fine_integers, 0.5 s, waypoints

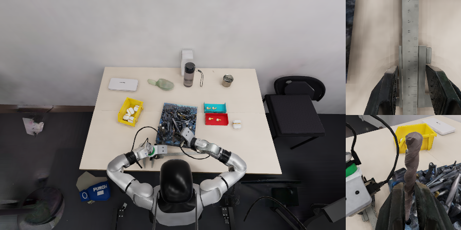R 304 -12 183, 52 79 -31, 83 -56 -3, 11. L 241 90 15, 0 -36 -93, -100 1 0, 29. Camera -29 12 1076, 45 -2 -89, -6 -100 -1
30360,-1173,18309,-19215,-9967,-13686,1129,24148,8959,1491,20072,-20271,3797,2932

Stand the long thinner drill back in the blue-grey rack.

30332,-1545,17404,-19207,-9981,-13686,0,24147,8963,1492,20071,-20278,3806,0
